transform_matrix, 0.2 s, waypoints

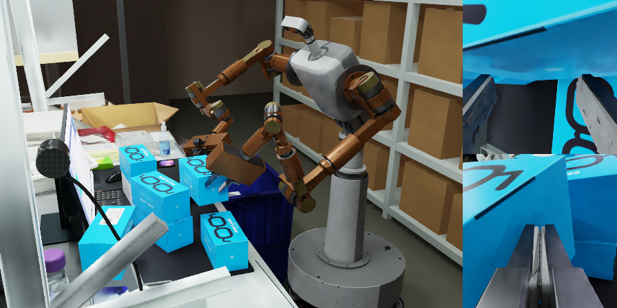R 580 189 691, 69 68 -25, 63 -74 -25, 0. L 575 418 694, 44 -47 -76, -87 -4 -48, 40. Camera 979 1677 1279, -32 -88 -34, -94 34 0
right matrix: 0.357 0.628 0.691 0.580 -0.015 -0.736 0.677 0.189 0.934 -0.252 -0.253 0.691; gripper: 0.000
left matrix: -0.202 -0.874 0.442 0.575 -0.881 -0.035 -0.472 0.418 0.428 -0.485 -0.762 0.694; gripper: 0.040

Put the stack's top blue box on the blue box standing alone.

right matrix: 0.356 0.634 0.686 0.576 -0.018 -0.729 0.684 0.200 0.934 -0.256 -0.248 0.690
left matrix: -0.215 -0.874 0.435 0.575 -0.877 -0.023 -0.480 0.424 0.430 -0.485 -0.762 0.692
